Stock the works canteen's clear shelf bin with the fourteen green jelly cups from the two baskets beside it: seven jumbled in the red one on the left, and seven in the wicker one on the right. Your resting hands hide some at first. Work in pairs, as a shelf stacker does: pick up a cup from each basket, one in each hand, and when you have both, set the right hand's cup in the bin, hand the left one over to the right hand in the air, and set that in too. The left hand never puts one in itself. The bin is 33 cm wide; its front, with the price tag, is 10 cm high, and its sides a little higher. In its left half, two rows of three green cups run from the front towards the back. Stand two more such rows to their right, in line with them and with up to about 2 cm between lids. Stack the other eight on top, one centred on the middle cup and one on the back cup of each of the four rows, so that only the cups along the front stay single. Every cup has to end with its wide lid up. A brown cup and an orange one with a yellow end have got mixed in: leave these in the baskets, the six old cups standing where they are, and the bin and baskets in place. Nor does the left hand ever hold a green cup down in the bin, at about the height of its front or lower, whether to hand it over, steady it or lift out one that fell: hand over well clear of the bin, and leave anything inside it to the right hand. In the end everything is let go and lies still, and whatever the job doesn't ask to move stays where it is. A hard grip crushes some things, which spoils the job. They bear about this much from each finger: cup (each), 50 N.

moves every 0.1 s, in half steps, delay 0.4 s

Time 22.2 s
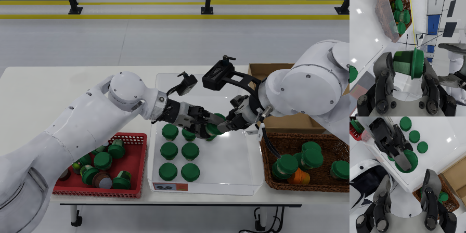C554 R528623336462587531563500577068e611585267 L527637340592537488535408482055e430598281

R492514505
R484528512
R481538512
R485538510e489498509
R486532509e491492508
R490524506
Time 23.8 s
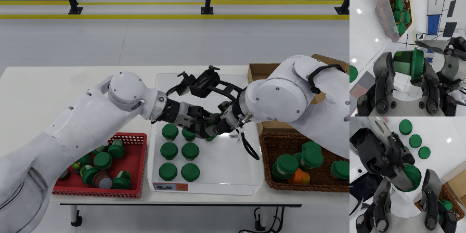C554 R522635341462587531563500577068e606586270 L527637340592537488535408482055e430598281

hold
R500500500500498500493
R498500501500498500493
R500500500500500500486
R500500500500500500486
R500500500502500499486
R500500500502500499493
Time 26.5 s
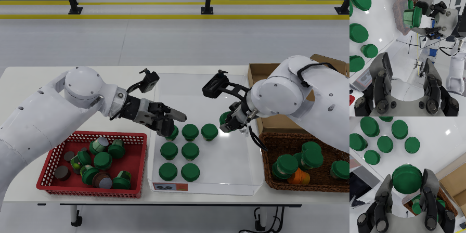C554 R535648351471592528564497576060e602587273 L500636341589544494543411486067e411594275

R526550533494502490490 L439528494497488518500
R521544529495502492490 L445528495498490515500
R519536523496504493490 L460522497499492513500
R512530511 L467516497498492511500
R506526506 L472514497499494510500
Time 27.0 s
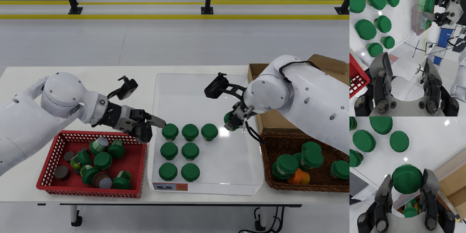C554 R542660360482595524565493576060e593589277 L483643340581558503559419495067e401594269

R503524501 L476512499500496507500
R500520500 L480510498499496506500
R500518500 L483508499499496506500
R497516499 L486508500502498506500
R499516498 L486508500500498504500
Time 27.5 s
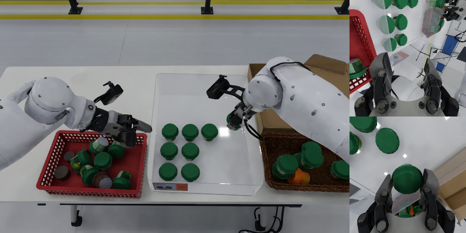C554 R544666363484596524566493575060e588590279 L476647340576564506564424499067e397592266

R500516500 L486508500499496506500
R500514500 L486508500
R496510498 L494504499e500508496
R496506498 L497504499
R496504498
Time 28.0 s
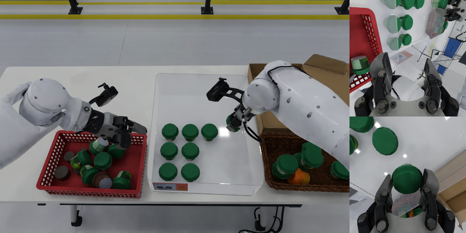C554 R545669364484596523566493575060e586592279 L473648340573567508568426502067e395592264

R498502497
R498502497
R498502497
R498504497
R499502498
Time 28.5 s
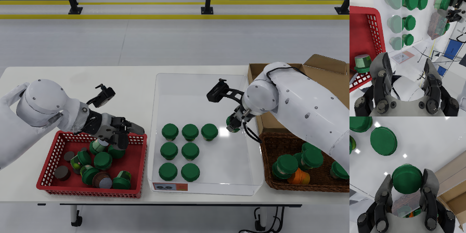C554 R545670364484596523566493575060e586592279 L472649340573568508568427502067e394592264

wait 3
R495518503 L480508498499496506500
R492538505499500498490 L458518498499492513500
R495554503 L438526499497486518500
R501552502 L438526496497486518500
R504544502 L446522496498490515500
R501532502 L461516499499492510500
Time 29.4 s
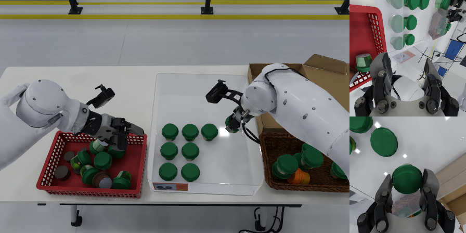C554 R543673364484596523566493575060e583593279 L468651339570571509571430505067e393592263

R500522500 L467512500498492508500
R503516501 L470512498498494508500
R502514499 L473512498500496507500
R502512499 L478508499499496506500
R502510499 L481506500499496506500
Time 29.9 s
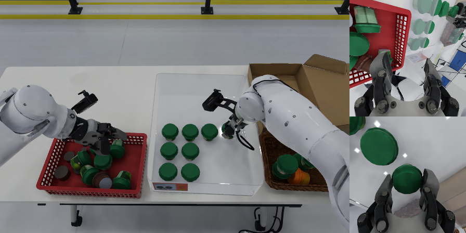C554 R543682365485596523566493575060e577597280 L457655339560579514578438513068e390590259

R500508500 L483506499500496504500
R501508502 L481506500500496504500
R501508502 L483508499499496506500
R500506500 L486508500
R500504500 L491502501
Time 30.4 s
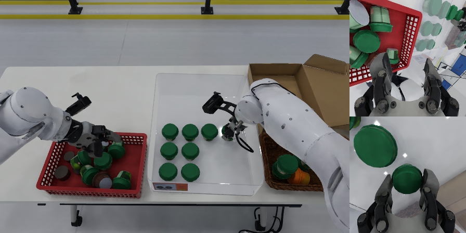C554 R543685365485596523566493575060e575598280 L452657339555582516580442516067e388590258

L494500502
L494500502
L494500502
L494500502
L496502500
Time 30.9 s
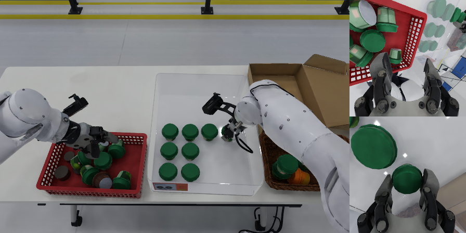C554 R543686365485596523566493575060e574599280 L450658338554583516581444517068e388589257

hold
hold
hold
hold
R502502499499500498514 L482504497499496506500
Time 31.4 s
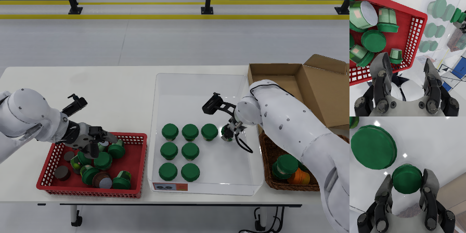C554 R543686365485596523566493575060e574599280 L450658338554583516581444517068e387589256

R502500499499500498507 L465508496498492511500
R502482499 L445512495498488515500
R500460500 L436512493497486518500
R498460504 L454510494497488514500
R495446503 L459508495499490513500
R498432501502500499500 L449510494496490517500
R497420507 L442512494497488518500
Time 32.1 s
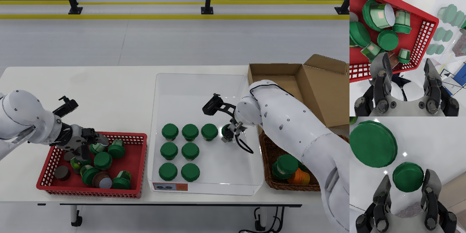C554 R544684364486597522566493575067e576598280 L439661338543588518585454525068e385588255

R495420503501502494500 L447510495498488515500
R500418500501504490500 L446512494498488515500
R498414501502504489500 L447512495498490515500
R499442503503502493500 L469508496498494508500
R499444503502504489500 L488518500e503516501
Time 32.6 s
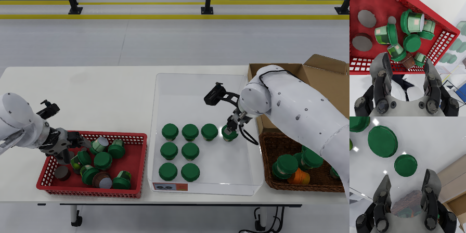C554 R544670364489597522567491574067e583592280 L425664336528594520587466535068e383586252

R508434497503510482500 L494532506499498503500
R502416499504510481500 L499542506
R515424490504508483500 L503524505
R530432484505508485500 L501510502
R541436479506510487500
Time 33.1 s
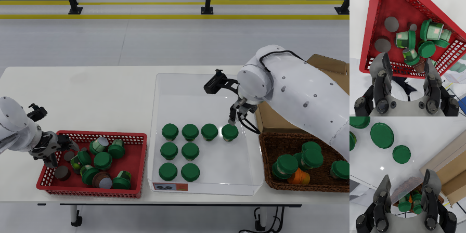C554 R546654363502597523569482570067e585585281 L418669336520596520588473540068e383587251

R522456486505506492500e522452493
R528470480504506495500e533450489
R553472471505508492500 L504500500
R565470464505510492500
R534478476502504496500
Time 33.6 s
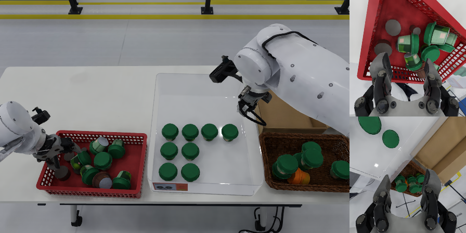C554 R552640359515596525572472563067e591576279 L417672337520596520588474540068e384589252

R533484474503504501500e537466476
R548488467505508504500e553462464
R569484463507512500500
R539490473503506501500
R535494473503504505500
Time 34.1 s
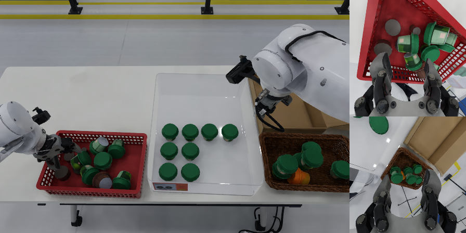C554 R564636351519595527576469557067e602569274 L418672337520596520588474540068e384589252

R550496466505508511500e553482450
R563496460506512513500e562482437
R541494474503506505500
R535498473504506510500
R545500467505508518500
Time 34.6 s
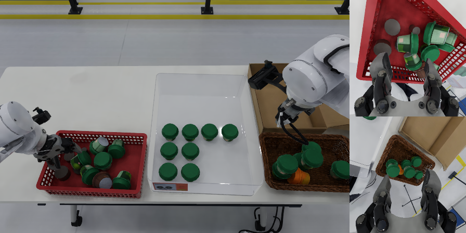C554 R576635344516594528581471551067e612566265 L418672337520596520588473540068e384589252

R560502460504512521500
R553510464505510523500
R550516463506508525500
R547520466502508522500
R532538475500508519500
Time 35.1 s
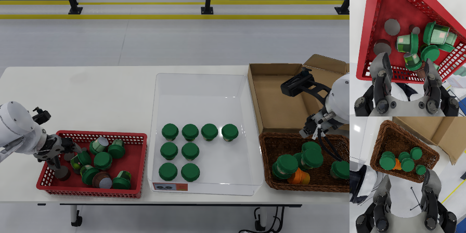C554 R590636335506595531589481542067e626567249 L418672337520596520588473540068e384589252

R519552485502506515500
R518556487500504512500
R514546489498504508500
R508534497499504506500
R501528502
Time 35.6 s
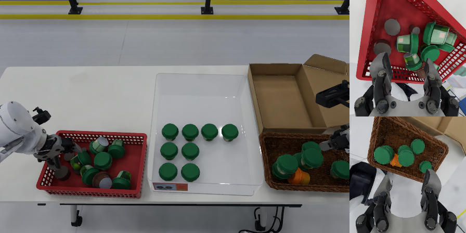C554 R599643330493594534593494537067e632572237 L418672337520596520588473540068e384589252

R500524504
R498520504
R499516503
R498514504
R500514504
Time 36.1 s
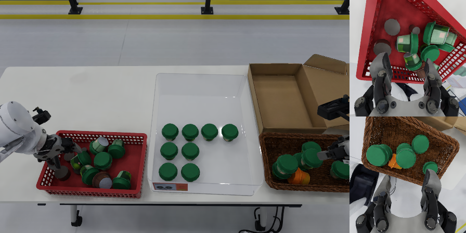C554 R600652329490594534594498535067e633574236 L418672337520596520588473540068e384589252

R500514504
R500510504
R499504503
hold
hold
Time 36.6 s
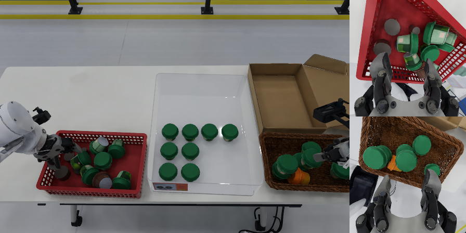C554 R600656330490594534594498535067e632575237 L418672337520596520588473540068e384589252

hold
R497516507 L504518502507498503500
R495534510 L508534502511494507500
R496544509 L511544498508496505500
R498540508 L508538502505498504500
R498534508 L504532507504498502500
R497528507 L502526506504498502500
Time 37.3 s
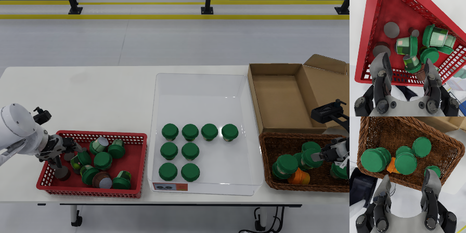C554 R600660331490593534594498535067e631575239 L419675338517595525587474541068e384590252

R498520504 L499520506
R498516504 L500514504
R498514504 L500514504
R498516504 L499516506
R498516504 L500516504
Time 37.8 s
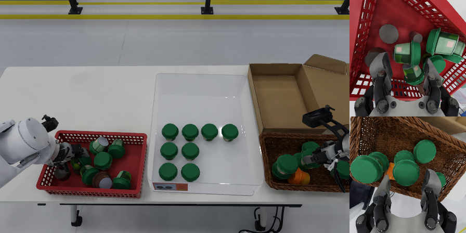C554 R599667333490594534594498535067e630577244 L420682339515595529587474541068e385594252

R499514503 L498516504
R498508501 L498512501
L494506499
L494504499
L494502499
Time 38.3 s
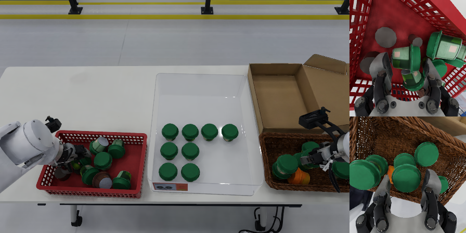C554 R599671335490594534594498535067e629578246 L421685340515595529587474541068e387595253

L494502499
L494502499
L496502500
hold
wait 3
R500500500501500502493 L500500500500500500493
